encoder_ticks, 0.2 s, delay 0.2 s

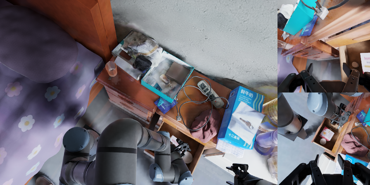R joints -93 -54 -138 -75 109 -123, 245 -360 183, 8 33 -94, 85 47 24, 59. L joints -149 -123 -121 -47 137 -61, 280 -31 -36, 51 59 -63, 7 -76 -65, 88. Camera 65 1 1072, 31 20 -93, 54 -84 0
994,1439,481,1197,3291,646,59,357,654,671,1509,3611,1354,88

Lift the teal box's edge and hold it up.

994,1439,481,1197,3291,646,58,326,658,628,1513,3747,1559,88
